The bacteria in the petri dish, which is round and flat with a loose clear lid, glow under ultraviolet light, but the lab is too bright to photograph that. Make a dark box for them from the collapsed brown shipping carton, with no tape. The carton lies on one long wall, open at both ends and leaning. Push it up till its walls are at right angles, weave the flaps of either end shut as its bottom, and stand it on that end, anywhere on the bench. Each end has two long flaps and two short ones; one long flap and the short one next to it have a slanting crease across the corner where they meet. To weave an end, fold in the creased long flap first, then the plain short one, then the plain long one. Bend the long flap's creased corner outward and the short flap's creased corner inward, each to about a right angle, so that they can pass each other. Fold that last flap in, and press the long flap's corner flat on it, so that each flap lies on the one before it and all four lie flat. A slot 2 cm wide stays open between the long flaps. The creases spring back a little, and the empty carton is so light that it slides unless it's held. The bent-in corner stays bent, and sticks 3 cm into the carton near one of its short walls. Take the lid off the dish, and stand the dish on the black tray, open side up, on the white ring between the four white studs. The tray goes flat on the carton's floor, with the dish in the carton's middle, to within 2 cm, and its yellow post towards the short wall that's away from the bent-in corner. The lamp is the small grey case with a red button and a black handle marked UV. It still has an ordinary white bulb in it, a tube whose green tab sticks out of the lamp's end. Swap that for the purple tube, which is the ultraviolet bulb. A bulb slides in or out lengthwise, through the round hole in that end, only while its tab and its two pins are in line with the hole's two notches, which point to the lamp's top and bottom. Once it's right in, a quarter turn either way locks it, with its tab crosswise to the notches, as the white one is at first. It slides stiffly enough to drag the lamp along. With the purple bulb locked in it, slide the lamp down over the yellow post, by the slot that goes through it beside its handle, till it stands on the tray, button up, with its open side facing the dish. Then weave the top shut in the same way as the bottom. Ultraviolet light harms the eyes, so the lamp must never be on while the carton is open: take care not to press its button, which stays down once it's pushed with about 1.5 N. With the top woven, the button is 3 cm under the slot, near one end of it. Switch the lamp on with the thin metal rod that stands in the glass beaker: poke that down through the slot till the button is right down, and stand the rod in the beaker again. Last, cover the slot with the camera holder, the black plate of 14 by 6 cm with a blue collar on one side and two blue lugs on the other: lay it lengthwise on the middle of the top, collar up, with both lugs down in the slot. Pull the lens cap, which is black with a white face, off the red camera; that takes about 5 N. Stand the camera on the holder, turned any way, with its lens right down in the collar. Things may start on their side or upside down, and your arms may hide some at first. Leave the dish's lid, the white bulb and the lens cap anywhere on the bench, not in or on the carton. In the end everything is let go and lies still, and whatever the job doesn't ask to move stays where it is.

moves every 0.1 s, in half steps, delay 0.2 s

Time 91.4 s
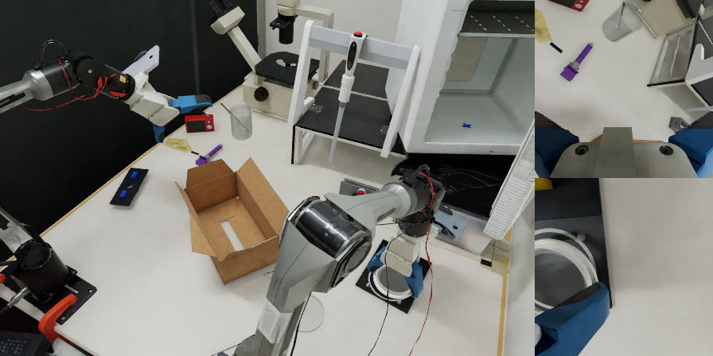C544 R567697370508599507576499435088 L449652459553572544580440502045

R497496514
R493494508
R490492505
R489490502
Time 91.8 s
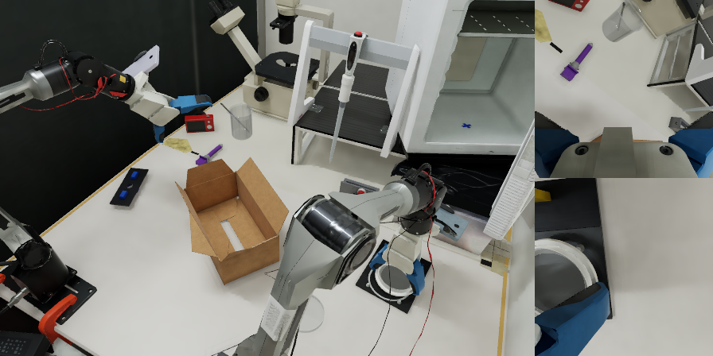C544 R569699373508599507576499435088 L449652459553572544580440502045

R489490502
R489490502
R491492501
R496492500
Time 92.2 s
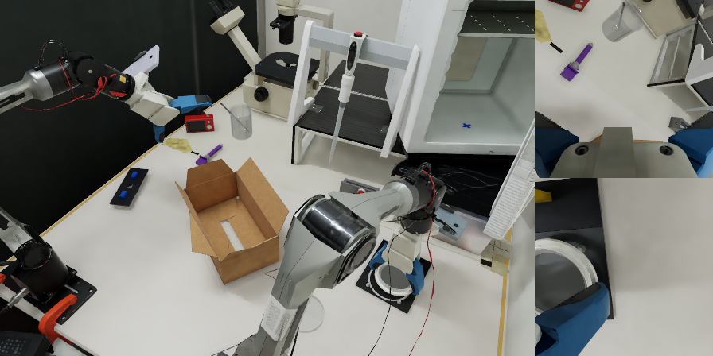C544 R568698373507599507575499434088 L449652459553572544580440502045

R497494501
R500494500
R502494501
R502496501
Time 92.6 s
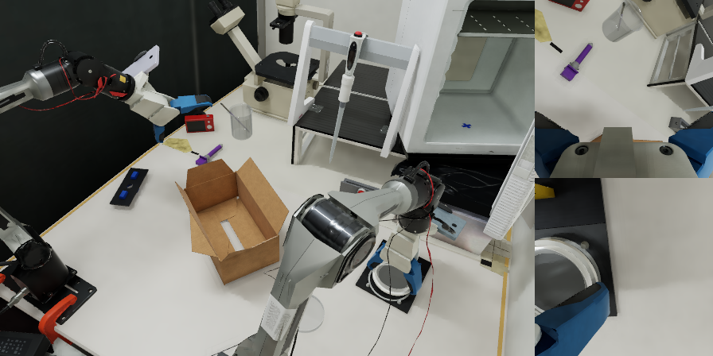C544 R567698373507600506575499434088 L449652459553572544580440502045

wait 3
R499508502
R497514503
R497514503
R496520500
R497524501
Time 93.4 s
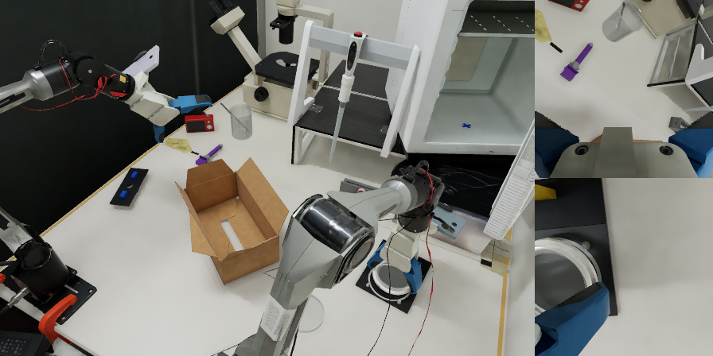C544 R567698373507600507575499434088 L449652459553572544580440502045

R499522502
R499524502
R499526502
R498526499
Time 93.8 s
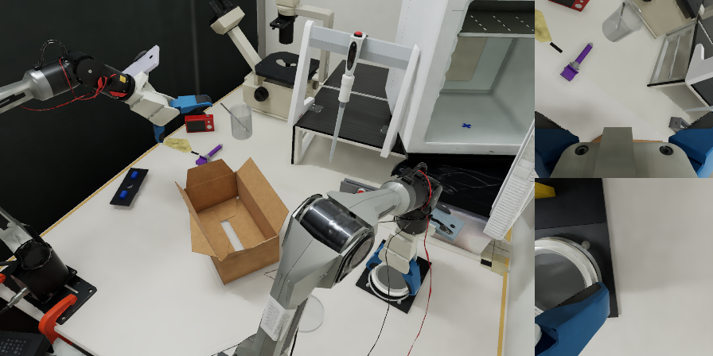C544 R567699373507599507575499434088 L449652459553572544580440502045

R498522499
R498520499
R498518499
R498518499
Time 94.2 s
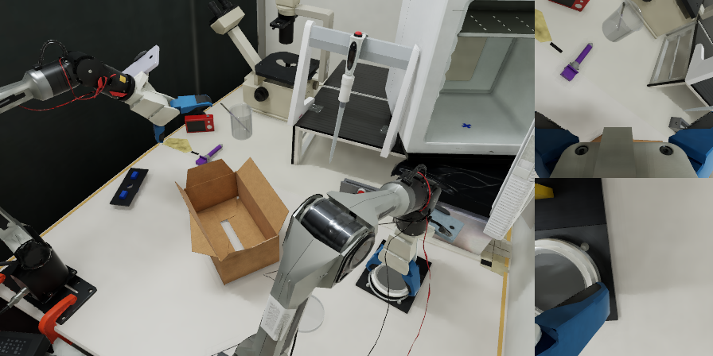C544 R567700373508599507575499434088 L449652459553572544580440502045

R498518499
R498514499
R498508499
R500504500
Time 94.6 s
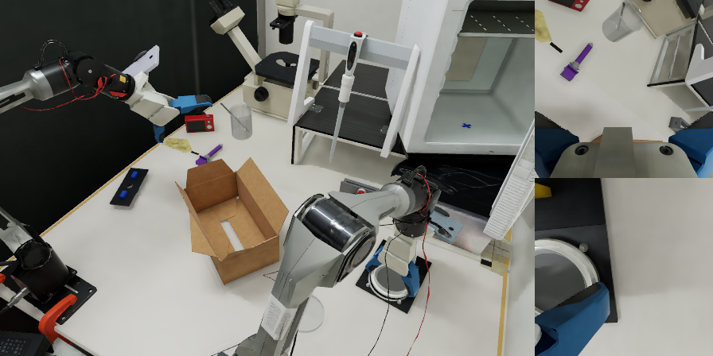C544 R567702373507600507575499434088 L449652459553572544580440502045

hold
hold
hold
R500500500500502500519
R500500500500502500519
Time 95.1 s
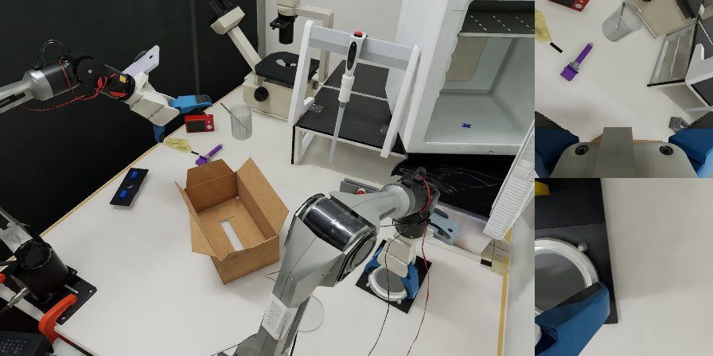C544 R566702373507600506575499434088 L449652459553572544580440502045

R500500500500502500512
hold
hold
hold
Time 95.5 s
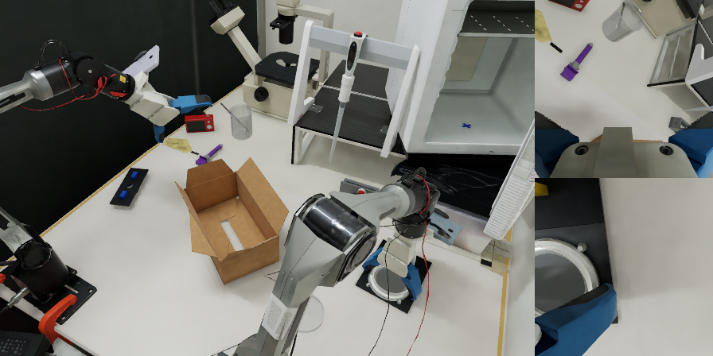C544 R566702373507600506575499433105 L449652459553572544580440502045

R501466503513500490500
R501432503525498480500
R515424523535496471500
R532428545541492466500
R540448556539490470460
R537460553533490474460
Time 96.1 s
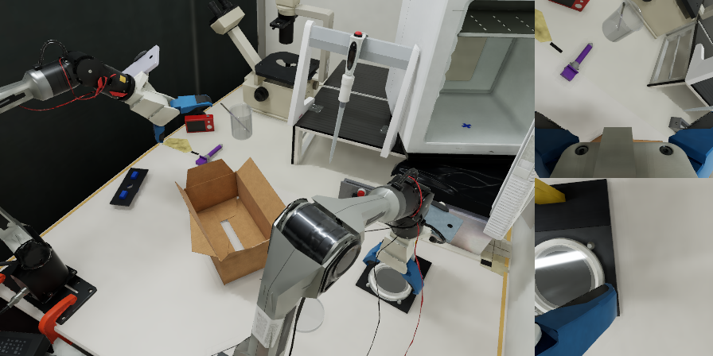C544 R567695374517597518576499435105 L449652459553572544580440502045

R534466545528492478469
R523472530521496485488
R521474523518498488500
R520476521516498487500
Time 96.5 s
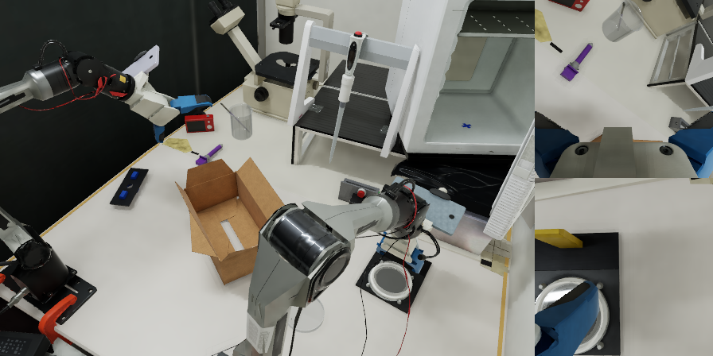C544 R572692382528590535579499439062 L449652459553572544580440502045

R520476521515498489500
R518476520515498489500
R517474517515498489500
R517476517513498490500
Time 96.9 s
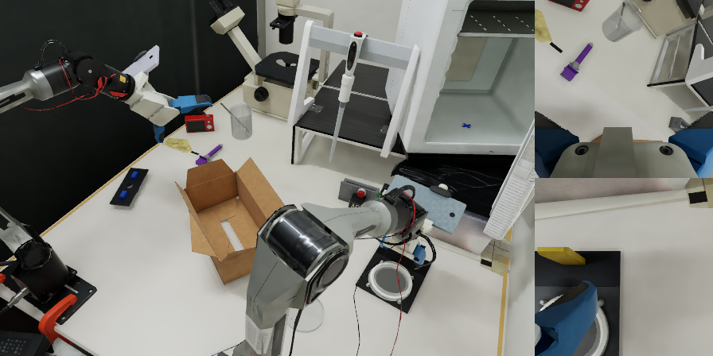C544 R575691385531586541580499440060 L449652459553572544580440502045

R518476515513498490500
R517476513512500492500
R512480507509500493500
R509482504507500494500
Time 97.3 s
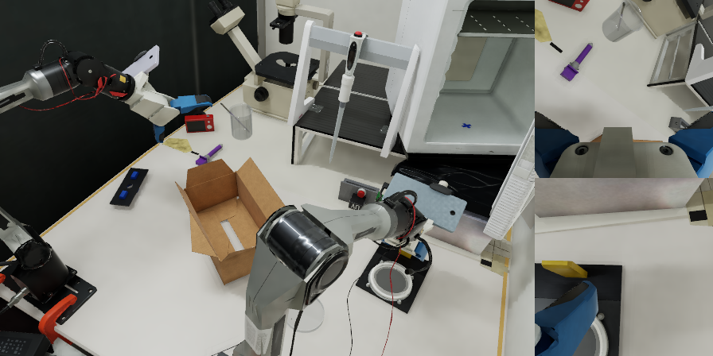C544 R576690388534582546581499442060 L449652459553572544580440502045

R507484503504502495500
R508484501
R508482501
R508482501
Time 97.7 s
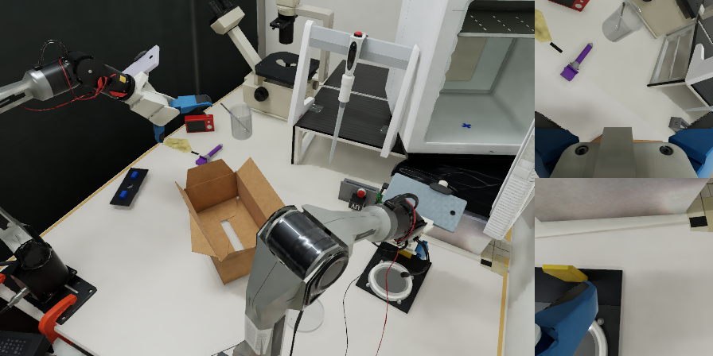C544 R577689389534581548582500442060 L449652459553572544580440502045

R506486502
R504490501
R502496501
hold
